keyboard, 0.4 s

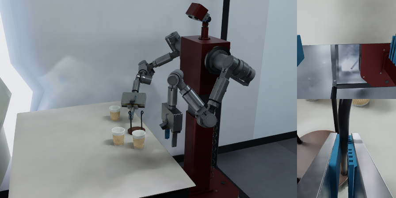R -104 776 1816, -11 58 -81, -99 1 15, 6. L 105 724 1417, -1 100 2, -33 -3 94, 74. Camera 857, 0 34 94, 100 0 0

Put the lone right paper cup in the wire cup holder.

R> d1 f1 z24
